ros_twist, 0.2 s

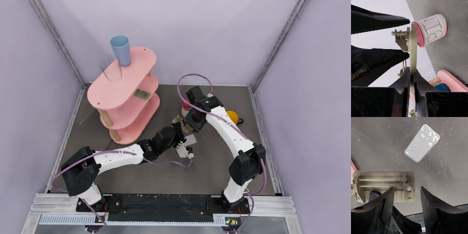R 329 -121 180, 30 6 -95, -57 -79 -23, 41. L 335 -68 179, 66 -62 -42, -21 38 -90, 3. Camera -108 -36 973, 53 -1 -85, 1 -100 2

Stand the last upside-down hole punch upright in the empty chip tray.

right_twist: {linear: {x: -0.006, y: -0.002, z: -0.007}, angular: {x: -0.01, y: 0.03, z: 0.00}}
right_gripper: {position: 0.040}
left_twist: {linear: {x: -0.003, y: 0.001, z: 0.002}, angular: {x: 0.00, y: 0.00, z: 0.00}}
left_gripper: {position: 0.000}
